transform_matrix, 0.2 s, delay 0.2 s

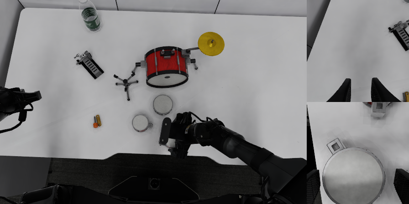R 209 -48 44, 4 34 -94, 99 -11 0, 85. L 264 386 256, 51 16 -85, 29 -96 -1, 22. Camera 100 16 864, 27 2 -96, 6 -100 0
right matrix: 0.100 0.994 0.040 0.209 0.934 -0.107 0.341 -0.048 0.343 0.003 -0.939 0.044; gripper: 0.085
left matrix: 0.812 0.291 0.506 0.264 0.242 -0.957 0.162 0.386 0.531 -0.009 -0.847 0.256; gripper: 0.022

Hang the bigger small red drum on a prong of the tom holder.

right matrix: 0.086 0.996 0.030 0.206 0.938 -0.091 0.334 -0.044 0.335 0.000 -0.942 0.032; gripper: 0.086
left matrix: 0.812 0.292 0.506 0.264 0.243 -0.957 0.162 0.386 0.531 -0.008 -0.848 0.256
